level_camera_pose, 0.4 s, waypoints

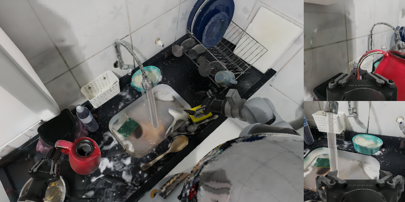R 169 818 423, -67 59 45, 56 1 83, 102. L -320 693 189, 14 21 97, 99 3 -15, 11. Camera 985, 0 89 46, 100 0 0
R542704356433559545556501583102 L420673297514521597599503485011

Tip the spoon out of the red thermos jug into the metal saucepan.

L421672298515520597599503484000
